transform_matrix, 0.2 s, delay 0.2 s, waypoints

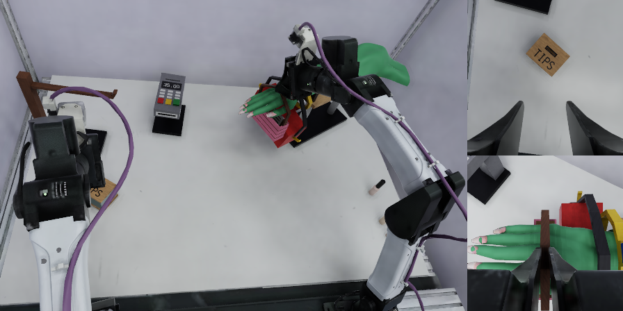R 505 -100 287, 76 41 -51, 47 -88 0, 10. L 272 353 243, 75 10 -65, 14 -99 1, 46. Camera -118 200 859, 56 -21 -80, -11 -98 18
right matrix: 0.453 0.474 0.755 0.505 0.242 -0.881 0.407 -0.100 0.858 -0.001 -0.513 0.287; gripper: 0.010
left matrix: 0.641 0.142 0.754 0.272 0.100 -0.990 0.102 0.353 0.761 0.009 -0.649 0.243; gripper: 0.046

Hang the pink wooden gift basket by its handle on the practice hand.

right matrix: 0.444 0.497 0.745 0.504 0.255 -0.868 0.426 -0.102 0.859 0.001 -0.512 0.285; gripper: 0.000
left matrix: 0.640 0.144 0.755 0.271 0.100 -0.990 0.104 0.353 0.762 0.008 -0.648 0.242
